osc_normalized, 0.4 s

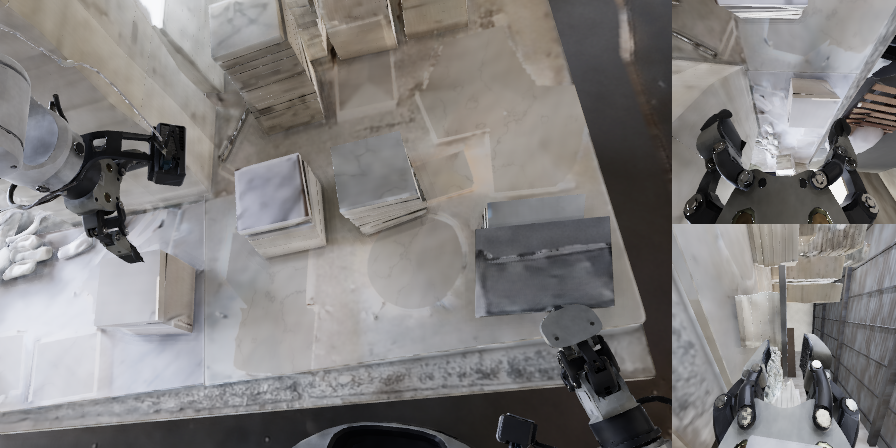R 323 -289 82, 89 45 0, 0 -1 100, 41. L 418 231 180, 0 0 -100, -97 -23 0, 119. Camera 193 -213 732, 34 28 -90, 9 -96 -26

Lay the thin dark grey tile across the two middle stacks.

[0.110, 0.055, -0.002, 0.000, 0.000, 0.000, 0.41, 0.000, 0.000, 0.000, 0.000, 0.000, 0.000, -1.00]
